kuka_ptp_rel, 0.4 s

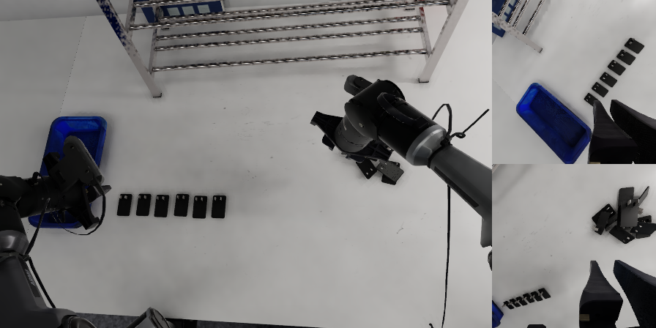R joints 35 109 -91 -2 63 66, 350 -52 122, 18 12 -98, -48 -86 -19, 29. L joints 42 75 -56 -29 66 108, 259 393 174, 43 -19 -88, -78 -57 -26, 18. Camera 22 20 823, 39 14 -91, 4 -99 -14

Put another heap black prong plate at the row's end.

R: PTP_REL {A1 -4.36, A2 -5.48, A3 6.78, A4 -0.16, A5 0.19, A6 -0.05}
R: GRIP(29.7)
L: GRIP(19.5)
